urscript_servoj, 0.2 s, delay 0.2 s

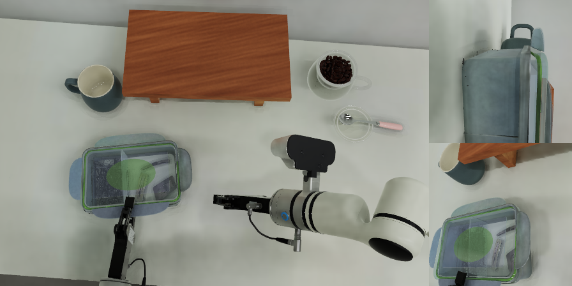R joints 24 89 -134 -112 50 50 58, 262 -34 140, 21 58 -79, 8 -82 -57, 22. L joints 9 -129 3 -26 97 86 -70, 261 149 82, 98 -10 -16, 16 1 99, 19. Camera 149 2 851, 30 -2 -95, -1 -100 2
servoj([0.4116, 1.5491, -2.3332, -1.9609, 0.8797, 0.8797, 1.0067]) # right
rq_move(165) # right
servoj([0.1524, -2.2572, 0.0531, -0.4610, 1.6920, 1.4989, -1.2221]) # left
rq_move(176) # left

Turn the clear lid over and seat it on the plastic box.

rq_move(166) # right
servoj([0.1811, -2.2590, 0.0528, -0.4606, 1.7162, 1.5079, -1.2180]) # left
rq_move(182) # left
